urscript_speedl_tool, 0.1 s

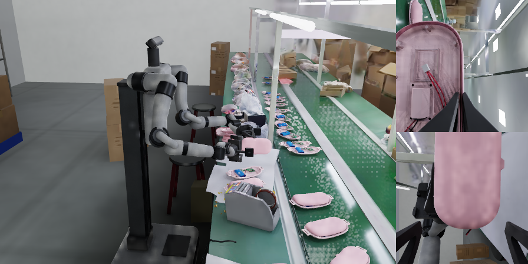R 225 696 1690, 53 13 84, -1 99 -15, 89. L 300 667 1735, 47 -5 -88, 1 -100 6, 4. Base. Camera 842, 0 34 94, 100 0 0

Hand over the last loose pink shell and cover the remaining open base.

speedl(in_tool([0.007, -0.005, 0.000, 0.02, 0.03, 0.01]), a=5) # right
rq_move(0) # right
speedl(in_tool([0.008, 0.015, 0.003, -0.01, 0.00, 0.03]), a=5) # left
rq_move(255) # left
set_base([0.000, 0.000, 0.00])
